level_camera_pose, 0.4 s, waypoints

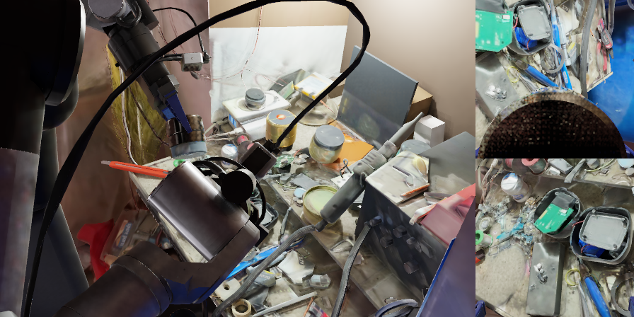R -13 608 572, 11 63 77, 76 45 -47, 92. L -100 604 751, 57 59 -57, 20 -77 -60, 68. Camera 779, 0 67 74, 100 0 0
R497652393511563577576545453092 L475651438557559443520423440068

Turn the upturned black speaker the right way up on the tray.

R498656385528577558574522436092 L472655437550574454511443419027
